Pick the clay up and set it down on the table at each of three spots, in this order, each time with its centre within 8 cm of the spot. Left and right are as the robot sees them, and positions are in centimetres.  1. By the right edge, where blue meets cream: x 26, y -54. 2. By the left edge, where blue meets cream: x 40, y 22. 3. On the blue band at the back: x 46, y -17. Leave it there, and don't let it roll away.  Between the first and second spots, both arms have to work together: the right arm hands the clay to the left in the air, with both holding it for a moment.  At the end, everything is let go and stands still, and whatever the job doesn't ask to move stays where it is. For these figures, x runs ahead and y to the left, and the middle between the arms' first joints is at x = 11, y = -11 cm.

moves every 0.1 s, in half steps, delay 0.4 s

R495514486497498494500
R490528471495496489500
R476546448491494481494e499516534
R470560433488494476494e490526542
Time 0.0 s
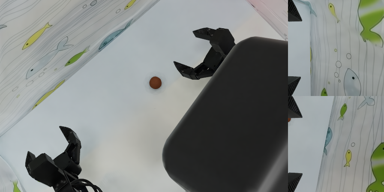C580 R525738332432560542554503584103e625647265 L428736267449558564578499563103e517663171

R463564422487488474490
R460564422485490475493
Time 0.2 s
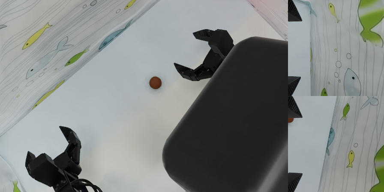C580 R525740330434563541554502584103e625647266 L428736267449558564578499563103e517663171

R468550442489494480492
R472538455492496486495e471530530
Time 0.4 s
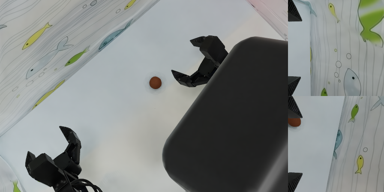C580 R524746325439570538553500585101e624649268 L428736267449558564578499563103e517663171

R482526473495496491493e485522539
R488520481496494493495
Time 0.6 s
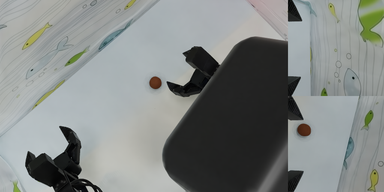C580 R521753317445577532550500587095e622652270 L428736267449558564578499563103e517663171

R493510490
R495502494
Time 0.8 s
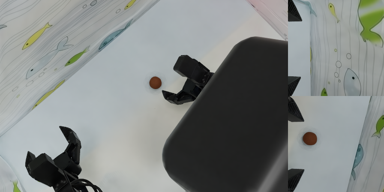C580 R518758311450582528549500587091e618656271 L428736267449558564578499563103e517663171

hold
hold
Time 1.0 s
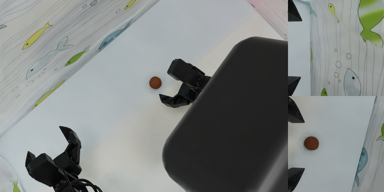C580 R517761308452584526547500588088e616658275 L428736267449558564578499563103e517663171

hold
R486520505
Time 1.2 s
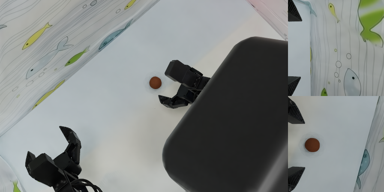C580 R516761308453585525547500588086e615658275 L428736267449558564578499563103e517663171

R474540513
R465546519
R464546520e459528541
R470536515500500500494e469522543
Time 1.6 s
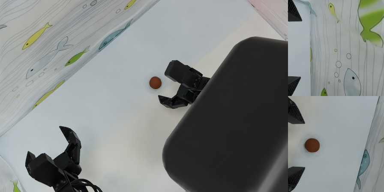C580 R516762308453585525547500588086e614659275 L428736267449558564578499563103e517663171

R480524516503498500494
R486514508501498501488
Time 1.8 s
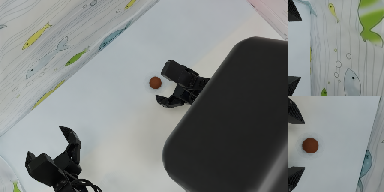C580 R514767309453585525547500588086e611661277 L428736267449558564578499563103e517663171

R491512505500498500488
R494508503500500500488e495504524
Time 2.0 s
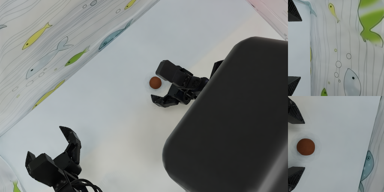C580 R510771310453585524548501588085e607664280 L428736267449558564578499563103e517663171

R496504501500500500488e499502528
R500502503501498499488
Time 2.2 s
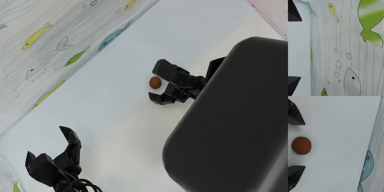C580 R509773311453585525547500588080e605665282 L428736267449558564578499563103e517663171

R498500504503498500488
R499500501501500501488
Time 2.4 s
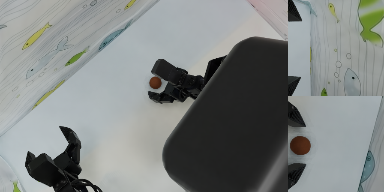C580 R508774311453585525547501588073e604665283 L428736267449558564578499563103e517663171

R501500501500500500488
R501500501500500500488
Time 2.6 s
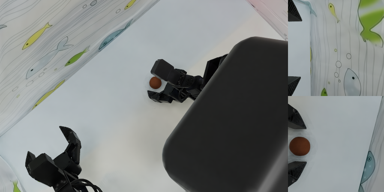C580 R508774311453585525547500588065e604665285 L428736267449558564578499563103e517663171

R499500501500500500488
R499500501500500500488
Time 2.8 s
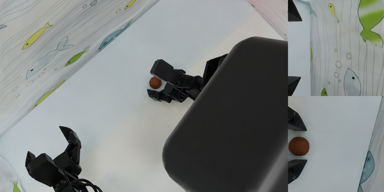C580 R507774312453585525547500588058e604665286 L428736267449558564578499563103e517663171

R500500500500500500488
R500500500500500500488
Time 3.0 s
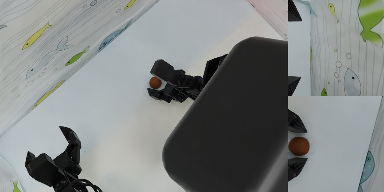C580 R508775312453585525547500588050e604665286 L428736267449558564578499563103e517663171

R500500500500500500488
R500500500500500500488
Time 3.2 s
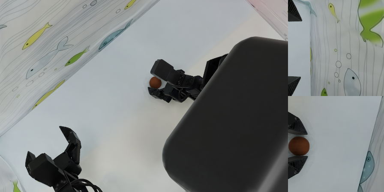C580 R508774312453585525547500588043e604665286 L428736267449558564578499563103e517663171

R500500500500500500488
R500500500500500500488
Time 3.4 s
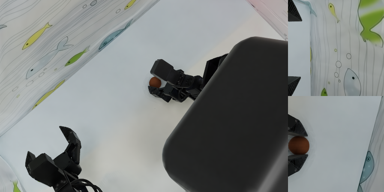C580 R507774312453585525547500588036e604665286 L428736267449558564578499563103e517663171

R500500500500500500494
R508478503500500500494
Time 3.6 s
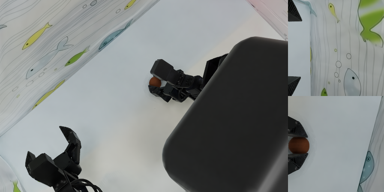C580 R508774312453585525547500588032e604665286 L428736267449558564578499563103e517663171

R515456508500500500494
R542432524500504500504
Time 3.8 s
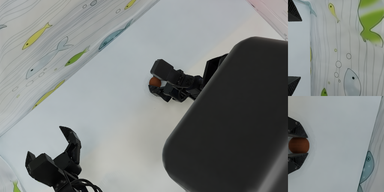C580 R508774312453585525547500588031e604665286 L428736267449558564578499563103e517663171

R564418536500506500500
R596432552503510500500
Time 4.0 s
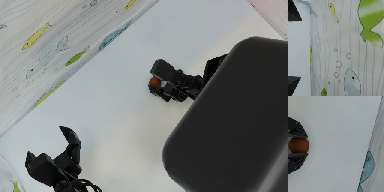C580 R508774312453585525547500588031e605665286 L428736267449558564578499563103e517663171

R614450560503514500500
R631476563500518497500
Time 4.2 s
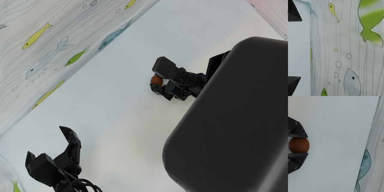C580 R510769313453585525547500588031e609663287 L428736267449558564578499563103e517663171

R634488566500520497500
R635498568500522497500
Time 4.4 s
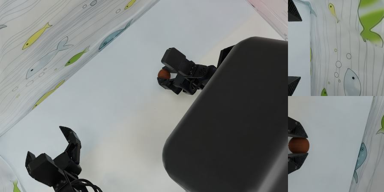C580 R517761317453585526549501587031e617659287 L428736267449558564578499563103e517663171

R634502566501522499500
R637516566500520497500
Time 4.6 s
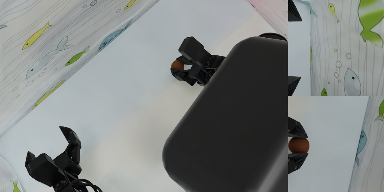C580 R528756323455584529554500584031e625652287 L428736267449558564578499563103e517663171

R637530564500518497500
R616548559502514496500
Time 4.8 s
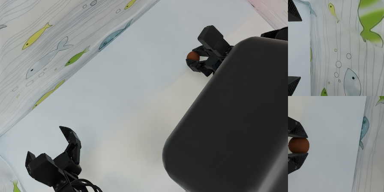C580 R540755330457584532560501580031e631647287 L428736267449558564578499563103e517663171

R598566548500512497500
R557562531500508500500
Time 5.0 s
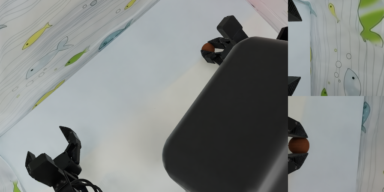C580 R553756337459584535566501575031e635642286 L428736267449558564578499563103e517663171

R535552522
R512536510
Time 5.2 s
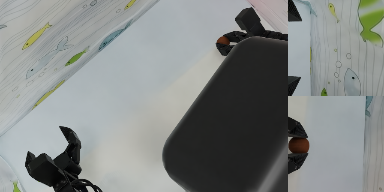C580 R565759343461584537570501572031e636640285 L428736267449558564578499563103e517663171

R508528506
R503520503
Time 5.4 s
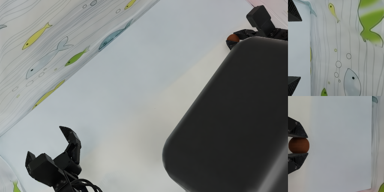C580 R574766347463585538572501569031e635642286 L428736267449558564578499563103e517663171

R501514501
R499506501
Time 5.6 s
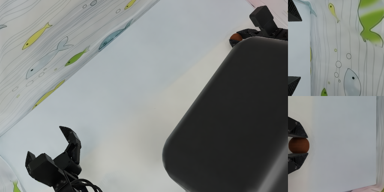C580 R577770349464585539573500568031e633645286 L428736267449558564578499563103e517663171

hold
hold
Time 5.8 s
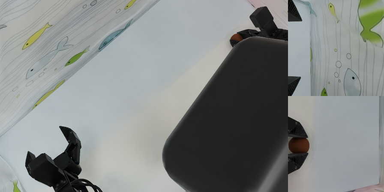C580 R578773349464585539573500568031e631646286 L428736267449558564578499563103e517663171

hold
hold
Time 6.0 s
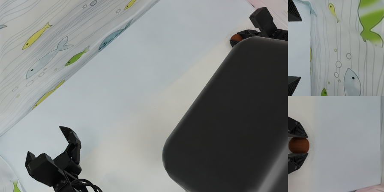C580 R578774349464585539573500568031e631647287 L428736267449558564578499563103e517663171

R500500500500500500540
R501500499500500500540
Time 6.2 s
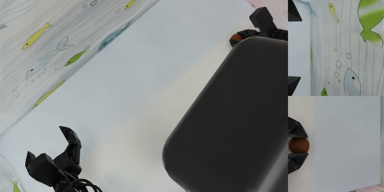C580 R578774349464585539573500568031e630647287 L428736267449558564578499563103e517663171

R507484493500500500539
R513468485500500500521
R523456481501500499510
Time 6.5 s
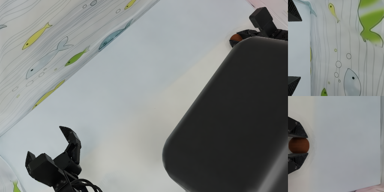C580 R578774349464585539573500568035e630647287 L428736267449558564578499563103e517663171

R528452477
R525460480
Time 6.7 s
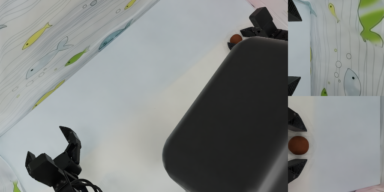C580 R578773349463585539573500568063e631647286 L428736267449558564578499563103e517663171

R519470485
R510484493
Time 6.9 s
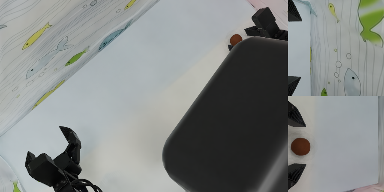C580 R579770347463584539573500568077e633644285 L428736267449558564578499563103e517663171

R506494497
R503498503
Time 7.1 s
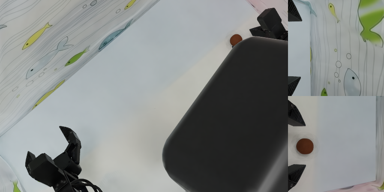C580 R581765345463584539573500568078e636640283 L428736267449558564578499563103e517663171

R503498503
R503498503
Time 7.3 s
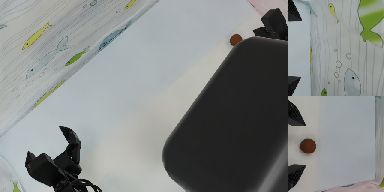C580 R582763344463584539573500568078e638637283 L428736267449558564578499563103e517663171

hold
hold
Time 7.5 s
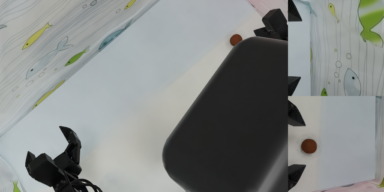C580 R583763344464584539573500568078e638636282 L428736267449558564578499563103e517663171

hold
R491518508
R485536517
R478544521
R478544518
R481534515499500501494
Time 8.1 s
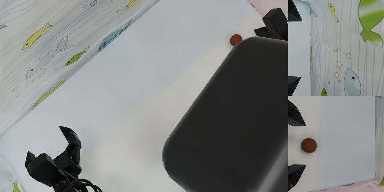C580 R583763344464585539573500568078e638637283 L428736267449558564578499563103e517663171

R486526511499500501494
R490516507500500500488
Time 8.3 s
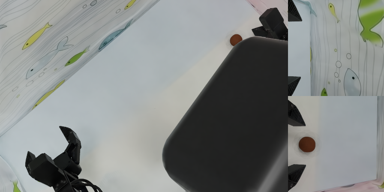C580 R582767346464585539573499568078e636640284 L428736267449558564578499563103e517663171

R491512503500500500488
R494510500500500500488
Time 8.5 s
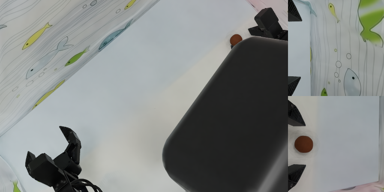C580 R580771348464585539573499568078e633644285 L428736267449558564578499563103e517663171

R499508499500500500488
R497504497500500500488
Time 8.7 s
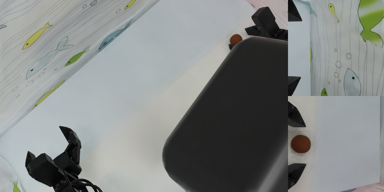C580 R579773349464585539573500568073e631646286 L428736267449558564578499563103e517663171

R497502497500500500488
R497502497500500500488
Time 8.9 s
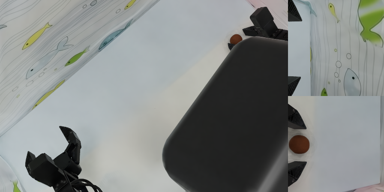C580 R578774350464585539573500568065e631647287 L428736267449558564578499563103e517663171

R497502497499498501488
R497502497499498501488
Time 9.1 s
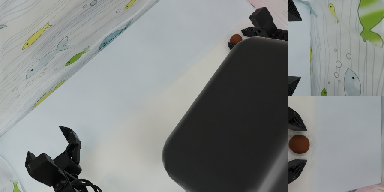C580 R578774350464585539573499568058e630647287 L428736267449558564578499563103e517663171

R500500500500500500488
R500500500500500500488
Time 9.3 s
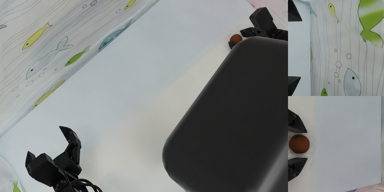C580 R578774350464585539573499568051e630647287 L428736267449558564578499563103e517663171

R500500500500500500488
R500500500500500500488
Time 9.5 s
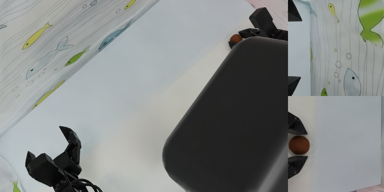C580 R578774349464585539573500568043e630647287 L428736267449558564578499563103e517663171

R500500500500500500488
R500500500500500500488
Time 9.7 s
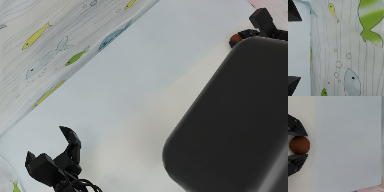C580 R578775349464585539573500568037e630647287 L428736267449558564578499563103e517663171

R500500500500500500494
R492478494500500500494 L510498502503506500500
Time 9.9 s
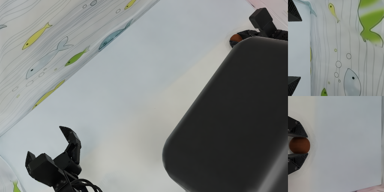C580 R578775349464585539573500569032e630647287 L428736267449558564578499563103e517663171

R485458490500500500494 L521498505503512500500
R463430475494498505504 L537502504506520500495e467484457
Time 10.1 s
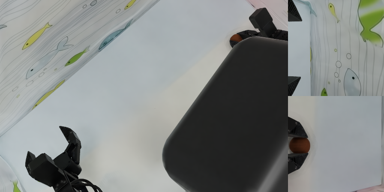C580 R578775349464585539573500568031e630647287 L428736267449558564578499563103e517663171

R446414460487496510500 L549500509508526500495e461480449
R421416445474490519500 L562504505507534502494
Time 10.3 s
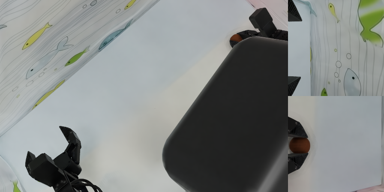C580 R578774349464585539573500568031e631647287 L428735268450557564578499562103e517662171

R407430433462486527500 L573500511510538502500
R400446435457486530500 L575500509510540502495
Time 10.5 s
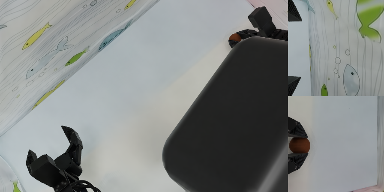C580 R575769347463585538573501568031e633644286 L431734269453556568581497558103e515662168

R402458436457486530500 L575500509508540500500
R399464442458486531500 L575500509511540500495
